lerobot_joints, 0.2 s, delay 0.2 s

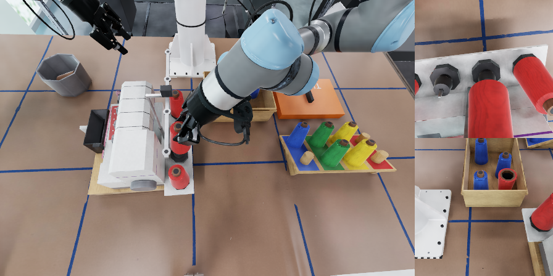R joints 32 -91 140 -67 119 -9, 263 -214 302, 1 50 -87, 100 -1 1, 70. L joints -49 -147 -76 -118 -137 -161, 588 -38 293, 0 -52 -86, 100 -8 5, 49. Camera 801 6 705, -41 7 -91, 6 100 5
{"right_j1.pos": 32.2, "right_j2.pos": -90.8, "right_j3.pos": 140.4, "right_j4.pos": -67.0, "right_j5.pos": 119.2, "right_j6.pos": -9.5, "right_grip.pos": 80, "left_j1.pos": -49.3, "left_j2.pos": -146.8, "left_j3.pos": -76.3, "left_j4.pos": -118.3, "left_j5.pos": -136.5, "left_j6.pos": -160.9, "left_grip.pos": 56}

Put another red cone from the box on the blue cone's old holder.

{"right_j1.pos": 32.4, "right_j2.pos": -91.3, "right_j3.pos": 140.3, "right_j4.pos": -66.3, "right_j5.pos": 119.4, "right_j6.pos": -8.6, "right_grip.pos": 80, "left_j1.pos": -47.9, "left_j2.pos": -148.6, "left_j3.pos": -71.3, "left_j4.pos": -120.2, "left_j5.pos": -135.4, "left_j6.pos": -165.1, "left_grip.pos": 11}
